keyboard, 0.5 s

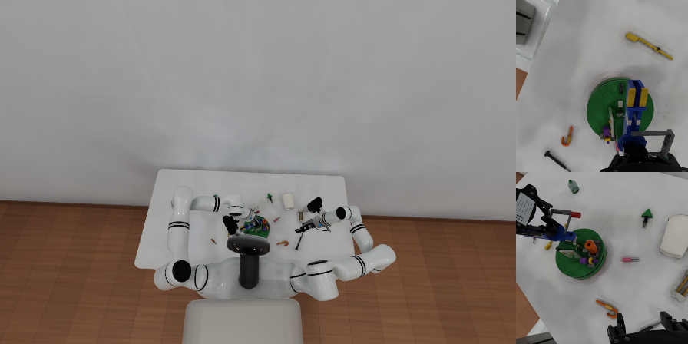R 235 1322 447, -44 89 11, 69 26 68, 55. L 6 1305 475, 26 95 16, -48 -2 88, 14. Camera 1473, 1 86 50, 100 -1 0

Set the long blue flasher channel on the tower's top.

L> d2 f7 q2 x14
